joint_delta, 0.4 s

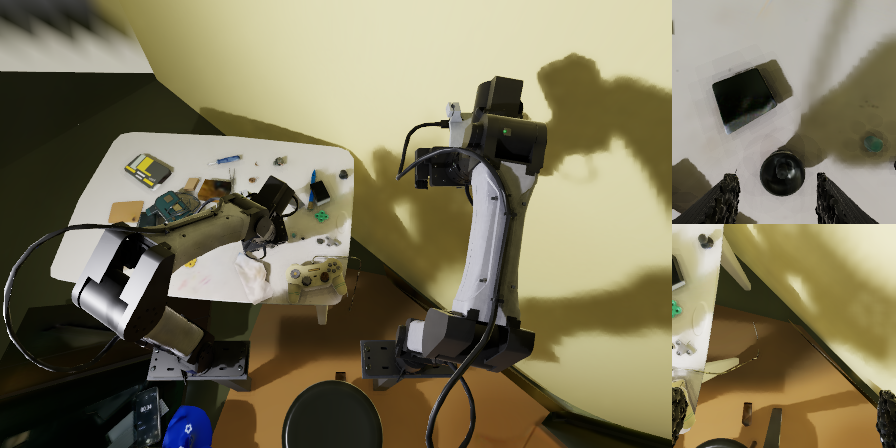R joints -12 77 99 -84 -7 -11, 278 -265 312, 47 3 -88, 1 -100 -3, 94. L joints -31 89 50 -36 -12 -46, 280 100 51, 33 4 -94, 26 -96 5, 40. Camera -137 -45 862, 49 -3 -87, -1 -100 3

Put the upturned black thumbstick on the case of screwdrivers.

L495548510504504496499
